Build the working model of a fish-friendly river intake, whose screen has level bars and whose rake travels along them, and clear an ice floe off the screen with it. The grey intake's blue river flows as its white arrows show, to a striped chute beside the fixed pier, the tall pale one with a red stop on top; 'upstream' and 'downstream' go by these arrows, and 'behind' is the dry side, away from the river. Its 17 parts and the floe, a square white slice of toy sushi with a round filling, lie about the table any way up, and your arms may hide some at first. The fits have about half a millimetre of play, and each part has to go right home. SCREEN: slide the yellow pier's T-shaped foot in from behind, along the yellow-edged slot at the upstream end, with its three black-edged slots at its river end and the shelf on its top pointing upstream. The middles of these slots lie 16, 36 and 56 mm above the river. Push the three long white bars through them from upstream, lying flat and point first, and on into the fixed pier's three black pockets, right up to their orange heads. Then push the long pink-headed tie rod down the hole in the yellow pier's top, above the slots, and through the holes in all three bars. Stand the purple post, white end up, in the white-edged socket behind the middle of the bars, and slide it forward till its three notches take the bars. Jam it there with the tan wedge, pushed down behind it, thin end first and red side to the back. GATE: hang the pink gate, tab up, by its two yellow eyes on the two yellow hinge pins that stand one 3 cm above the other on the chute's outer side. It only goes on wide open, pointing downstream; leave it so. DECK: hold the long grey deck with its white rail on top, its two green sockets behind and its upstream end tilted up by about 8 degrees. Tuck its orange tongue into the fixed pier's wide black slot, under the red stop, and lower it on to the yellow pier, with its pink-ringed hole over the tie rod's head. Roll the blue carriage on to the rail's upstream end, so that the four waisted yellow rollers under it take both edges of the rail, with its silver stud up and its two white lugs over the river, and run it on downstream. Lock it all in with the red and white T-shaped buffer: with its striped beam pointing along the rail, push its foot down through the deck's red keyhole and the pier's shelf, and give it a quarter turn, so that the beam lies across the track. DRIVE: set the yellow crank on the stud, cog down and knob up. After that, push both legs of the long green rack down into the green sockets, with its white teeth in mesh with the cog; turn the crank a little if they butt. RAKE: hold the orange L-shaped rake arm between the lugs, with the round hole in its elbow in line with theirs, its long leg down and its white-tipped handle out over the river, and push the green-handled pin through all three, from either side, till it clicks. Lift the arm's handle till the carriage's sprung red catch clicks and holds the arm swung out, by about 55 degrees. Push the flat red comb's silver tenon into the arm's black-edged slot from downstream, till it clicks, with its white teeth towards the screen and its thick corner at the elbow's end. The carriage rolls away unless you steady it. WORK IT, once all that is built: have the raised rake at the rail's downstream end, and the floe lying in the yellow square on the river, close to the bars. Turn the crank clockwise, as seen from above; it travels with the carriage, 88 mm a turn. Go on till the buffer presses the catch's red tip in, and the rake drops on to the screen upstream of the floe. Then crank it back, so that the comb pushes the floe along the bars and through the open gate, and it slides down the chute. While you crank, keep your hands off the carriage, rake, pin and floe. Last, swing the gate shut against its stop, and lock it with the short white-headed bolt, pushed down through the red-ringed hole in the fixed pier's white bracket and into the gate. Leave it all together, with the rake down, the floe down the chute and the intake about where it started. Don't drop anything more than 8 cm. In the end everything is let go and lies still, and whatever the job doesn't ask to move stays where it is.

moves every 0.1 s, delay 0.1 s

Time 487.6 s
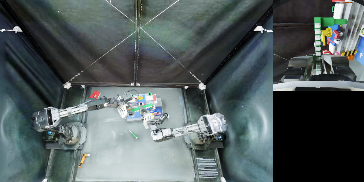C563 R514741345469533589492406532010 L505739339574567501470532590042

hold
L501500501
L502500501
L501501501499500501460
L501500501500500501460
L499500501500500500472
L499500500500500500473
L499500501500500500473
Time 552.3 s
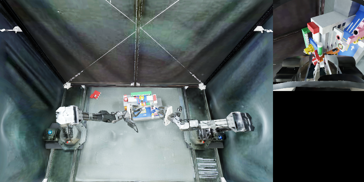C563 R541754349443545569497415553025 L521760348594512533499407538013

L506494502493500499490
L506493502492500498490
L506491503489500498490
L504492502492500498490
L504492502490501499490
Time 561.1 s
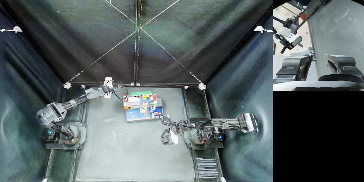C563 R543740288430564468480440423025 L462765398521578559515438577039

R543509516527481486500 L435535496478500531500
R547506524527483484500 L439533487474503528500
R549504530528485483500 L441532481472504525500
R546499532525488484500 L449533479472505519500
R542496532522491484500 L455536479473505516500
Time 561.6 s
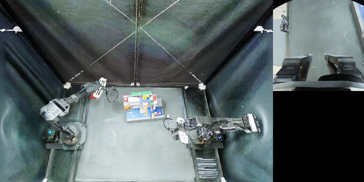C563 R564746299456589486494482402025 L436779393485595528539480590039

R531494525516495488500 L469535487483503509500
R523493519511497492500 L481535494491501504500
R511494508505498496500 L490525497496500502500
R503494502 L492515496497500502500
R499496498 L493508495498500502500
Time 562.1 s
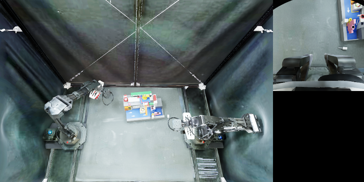C563 R576745309471596503500504400025 L428790391478597512543499590039

R497496497 L494506495498500502500
R497496497 L493506495498500502500
R497496497 L493506495497500502500
R498497497 L495504496
R499499498 L496502498
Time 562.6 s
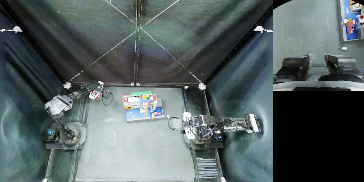C563 R576744309470595503500503400025 L427791390477597510543501590039

L498502498
hold
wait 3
L500502501
L499506501
L498508501
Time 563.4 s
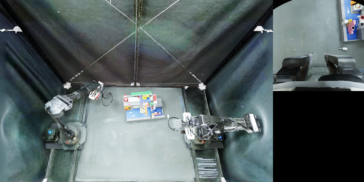C563 R576744309470595503501503400025 L426792389476597509543502590039

L498508501
L499508501
L499508501
L499506501
L499506501
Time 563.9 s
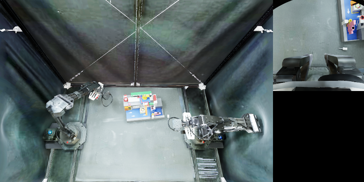C563 R576744309470595503501503400025 L425795390476597509544503590039

L499506501
L498507501
L498508502
L498508501
L497508501
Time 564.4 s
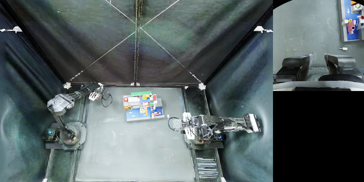C563 R576744309470595503501503400025 L425799390476597509544503590039

L498506501
L499503500
hold
hold
hold
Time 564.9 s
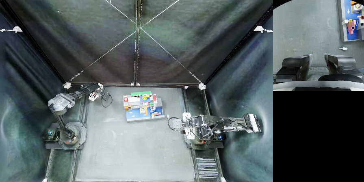C563 R576744309470595503501503400025 L424800390476597509544503590039

hold
L500499501501500500461
L500500500500500500461
L501500500500500500475
L501499501500500500482
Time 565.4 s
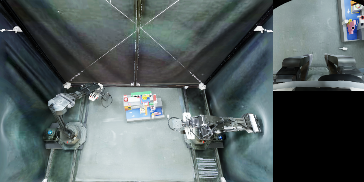C563 R576744309470595503501503400025 L424800390476597509544502590020

L501500500500500500481
L501500500500500500481
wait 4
L501489500
L500478500
L507460500503503500490
L515447501505506500490
L526446504512518503490
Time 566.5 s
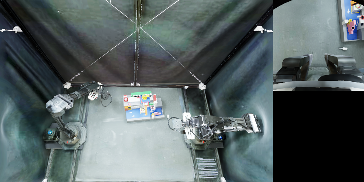C563 R576744309470595503501503400025 L424794389475596509544503590020

L533451506518528506490
L540455506522533507490
L542458504522535507490
L543460500521535506490
L544461498522535506490
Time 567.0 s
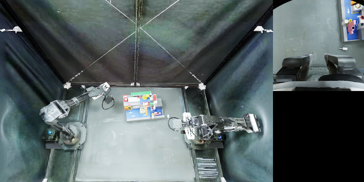C563 R576744309470595503501503400025 L438776391477588543576489564020

L548460492522536505490
L550461486521536505490
L552461479521536504490
L552462475520535503490
L545467474518531502490
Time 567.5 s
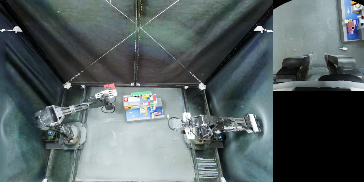C563 R576744309470595503501503400025 L458762386503569572598483512020

L539471474516527502490
R489499504500506503500 L532475474514523502490
R479499507499512505500 L530476473513522502490
R462497515498521509500 L533476467514524502490
R451495521498528513500 L535475461515527502490
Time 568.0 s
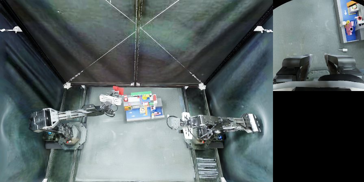C563 R571744310467594504491502400025 L473752376531553579595488471020

R444494527497532516496 L539472451518531501490
R442493528496532517500 L540472443519533501490
R442492530494531518495 L538474436520534501490
R441492532494530519500 L536477432520534501490
R441491533493529521500 L535488443517529500490
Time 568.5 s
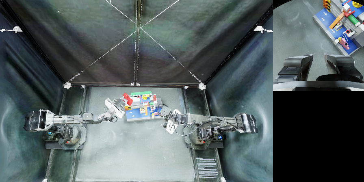C563 R547743319452586517446486417021 L490742355565535568572502430020

R442491534493528522500 L535498455514525500490
R447491532492525521500 L530511481509515501490
R453491530492521520500 L525519498505507502490
R464491524494515516500 L515513506503502502490
R474492519496511512500 L508502506
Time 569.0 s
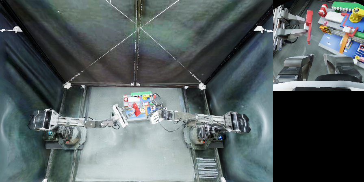C563 R523742330437573527427457447021 L502744342581528551550513414020

R486492512499506507500 L504496503
R494493507501502504500 L502495502
R499493505 L502495503
R500493505 L501496502
R501494505 L500497502
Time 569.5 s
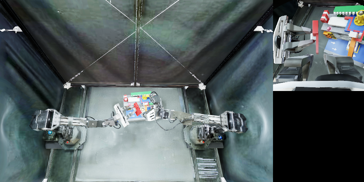C563 R517741333434569529427450454021 L504745343581528551550514414020

R502494505
R501495503
R501495502
R501495500
R500496500
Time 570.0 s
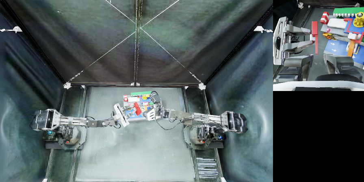C563 R517740334434569530427450454021 L504744343581527552550514414020

R500498500
hold
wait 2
R496504502
R492508503500500498500
R492509503
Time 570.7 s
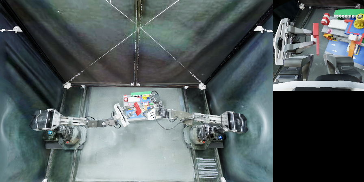C563 R517740334433568530427449453021 L504744343581527552550514415020

R492511503
R492511503
R492511503
R494508502
R495508502
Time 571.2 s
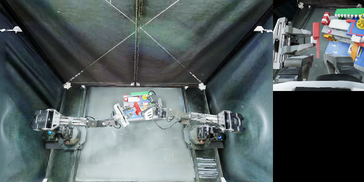C563 R514743335434569530427450453021 L504744343581527552550514415020

R494508502
R493510503
R493510503
R496508502
R497505501
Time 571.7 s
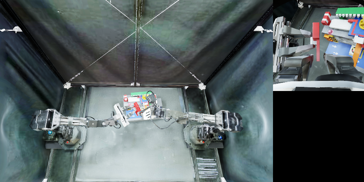C563 R512745336434569530427451453021 L504744343581527552550514415020

R499504501
R499503500
R499503500
R499503500
R499503500
R500502500
hold
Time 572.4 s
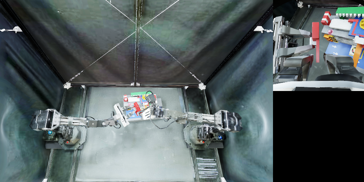C563 R511746337434569530427451453021 L504744343581527552550514415020

hold
hold
R500501499499501500480
R500501500499501500480
R500500500500500500490
hold
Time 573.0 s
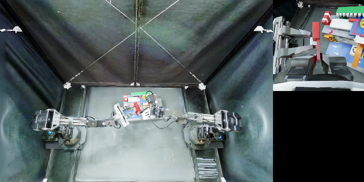C563 R511746336434569530427450454005 L504744343581527552550514414020

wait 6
L500500500500500500514
L500501500500500500509
L501500500500500500507
hold
R499499498
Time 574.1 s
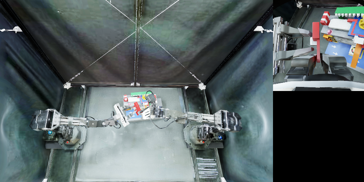C563 R511746337435570530426451454005 L504744343581527552550514414029

R500499498
R499499498 L492497495
R500499498 L484494490
L481486488
L484482488
L489501487490496498488
L493521485480491495488
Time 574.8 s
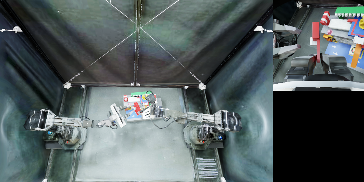C563 R511746337435570530426451454005 L498739341581527553552513415026

L496542483477489494485
L496556484477489494491
L506558493481490493487
L518555500485492493492
R510487494 L532546515492495497500
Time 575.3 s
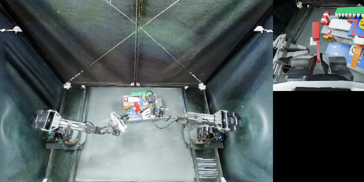C563 R511746337435569530426451454005 L499755335576534556564477427000

R520474489 L542536526497498499500
R537473483500503496496 L539526532
R548477481500505492496 L532523531500500501500
R546512488503512483496 L524515519
R541545499505518475496 L520508510
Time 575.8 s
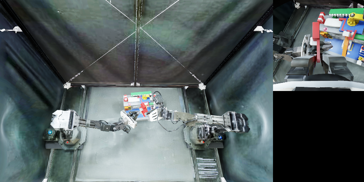C563 R524738332440573533422455457005 L514768345575535556566472430000

R532559507510520474496 L518503504
R526556512514519477496 L517502502
R520544513516516482496 L510501502
R516535513516513486496 L505500502
R514528513518512489496
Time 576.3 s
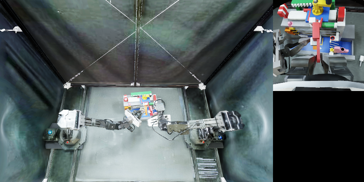C563 R535757334475579557404485478005 L521769346575535556565472430000

R513525513520511490496
R510521511522509493496 L499501502
R509518511523508495496 L499501502
R506513508522505497496
R504510507522504498496
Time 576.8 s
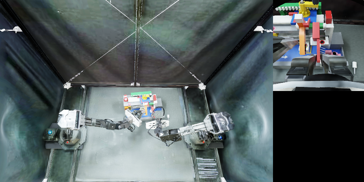C563 R539767338491561579401497490005 L521769347575535556565472430000

R502510505520502500496
R501511503519501501496
R501517502514500500496
R502523502509500499496
R497518502505500499496
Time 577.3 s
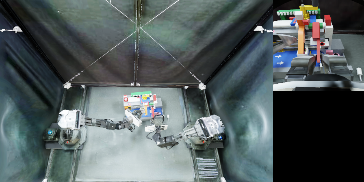C563 R538773339491541591400497491005 L521769347575535556565472430000

R490511502503501499496
R491503501
R495500502
R499498503
R500498503
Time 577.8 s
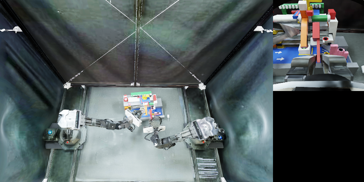C563 R535777339491539592400498491005 L521769347575535556565472430000

R501497503
R501498503
R501498503
hold
hold
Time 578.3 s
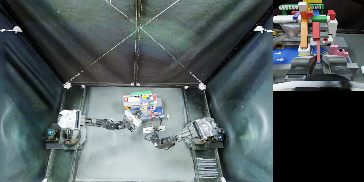C563 R535777339491538592400499491005 L521769347575535556565472430000

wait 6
R499499500
R498499500501500499496
R497500501502500499496
R496501500
R494500500
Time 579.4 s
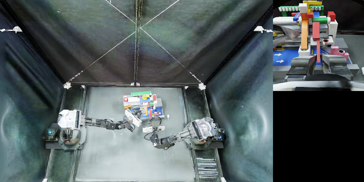C563 R535777340492536593400499492005 L521769347575535556565472430000

R494500500
R495501500
R495500500
R494500500
R494500499
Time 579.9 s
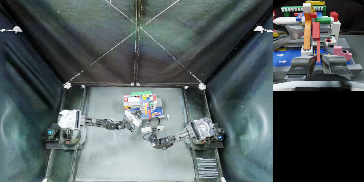C563 R533777340492536593400498492005 L521769347575535556565472430000

R494501499
R493501499
R500500500500500500496
R500500500
hold
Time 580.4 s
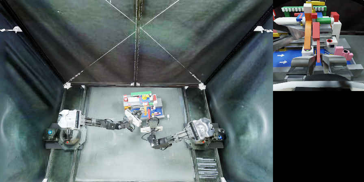C563 R532777340494535593400499494005 L521770347575535556566472430000

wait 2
R499501500
R497501500
R496501500
R496501500
R494501499
R494501499
R493501499
R493501499
R493501499
R493501499
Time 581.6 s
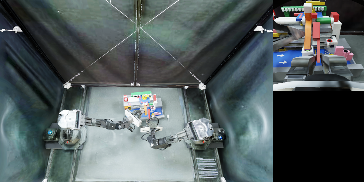C563 R532777340495535594400499495005 L521770347575535556566472430000

R493501499
R493500499 L501498499
R493500499
R493500499
R492500499
R493501499
R493501499
R492500499
R492500499
R493500499
R493501500
R492500499
R493501499 L501498499
R500500500500500500496
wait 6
L501498500
hold
R499500499
hold
R498500499
R497500499
R497499499
R496499498
R495499497
R495500498
R495500498
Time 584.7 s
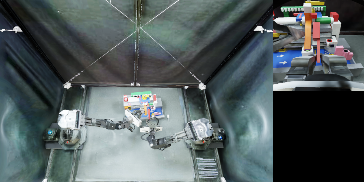C563 R532777340496535594400499496005 L521770347575536556566472430000

R494499497
R494498497
R493499497
R493499497
R493498497
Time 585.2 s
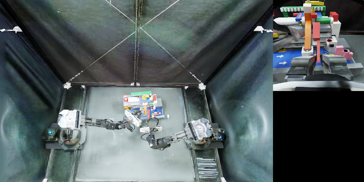C563 R532777340497535594400499497005 L521770347575536556566472430000

R493499497
R493499497
R493499497
R493498497
R493498497
R493499498
R493499497
R493499497
R493499497
R493499497
R500500500500500500495
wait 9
R499500499
R499500499500499500495
R499500499500498500495
R500500498
R500500498499498499495
R500500497
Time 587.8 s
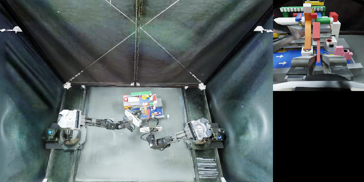C563 R532777340497535594400499497005 L521770347575535556566472430000

R500500497
R500500497499497499495
R501500497499497499495
R501499497499497499495
R501500497
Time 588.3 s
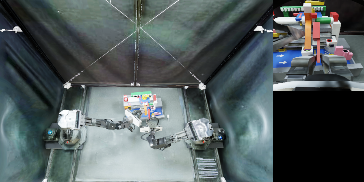C563 R532777340496535593400499496005 L521770347575535556566472430000

R500500497
R500500497
R500500497
R499499497
R499499498
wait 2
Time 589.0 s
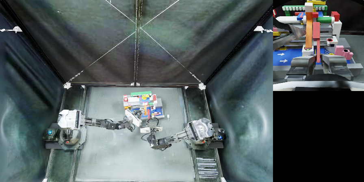C563 R532777339494536593400500494005 L521769347575535556566472430000

R499500500
hold
hold
hold
R498500500
R498500500
R498499499
R500500500
R500500500
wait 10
R499500500
R496500499
R495500498500499500495
R493500499
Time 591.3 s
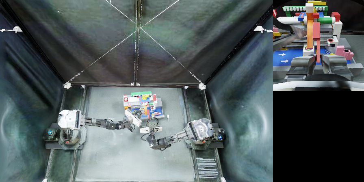C563 R531776339495536593400500494005 L521769347575535556566472430000

R493500498
R493500498
R492500498
R492500498
R492500497
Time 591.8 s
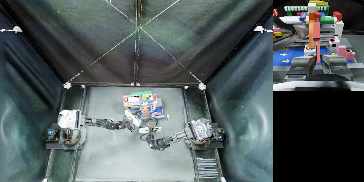C563 R530776339495536593400500495005 L521769347575535556566471430000

R492499498
R491499497
R491500497500497501495
R491499497501497501495
R491499497501497501495
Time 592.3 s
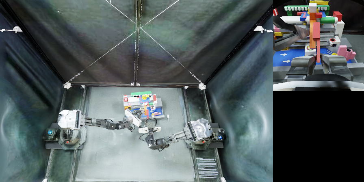C563 R529777339496536593400500496005 L521769347575535556566471430000

R490500496500497500495
R490499497500497500496
R490499496501497500495
R491499497501497501495
R490499496500496501495
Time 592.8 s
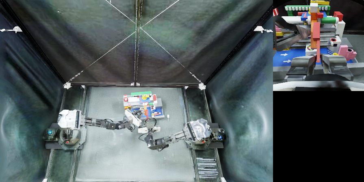C563 R528777339497536593400500496005 L521770347575535556566471430000

R490499497500496501495
R490499496500496501495
R489499496500496501495
R489499496500496501496
R500500500500500500496
hold
hold
R498500499
R498500499
R498500499
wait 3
R499500499500499500514
R499500499500499500512
R499500500500500500509
R502500502
R502500503
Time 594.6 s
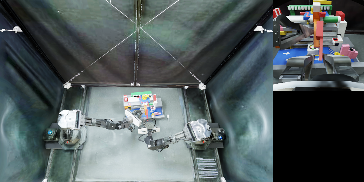C563 R527777338495537593400500495015 L521769347575535556565472430000

R503500503
R503497493 L490498497
R503493482 L481496492
R500485478 L475483499496493495500
R499480479 L475471506491488489500
